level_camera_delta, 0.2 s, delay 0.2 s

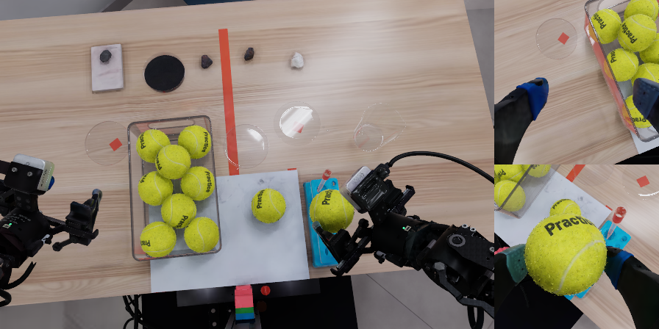R 129 620 70, -54 76 36, 71 18 69, 62. L -265 625 105, 22 75 63, 96 -4 -28, 73. Camera 816, 0 97 22, 100 0 0

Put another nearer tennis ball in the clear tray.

R435495519497491511486 L481495494504500500499
